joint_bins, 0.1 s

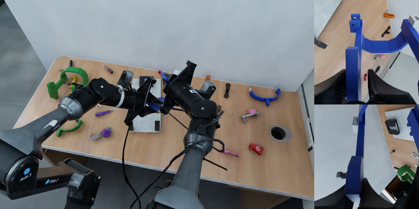R joints -11 58 -39 71 41 45, 298 -60 258, 77 51 -38, -59 36 -72, 10. L joints -18 66 -40 -51 40 -34, 248 -34 179, 41 -64 -65, 59 -36 73, 28. Camera -178 -117 807, 56 11 -82, 20 -98 1

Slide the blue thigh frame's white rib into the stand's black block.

128 128 128 128 128 128 0 126 130 128 126 125 129 75
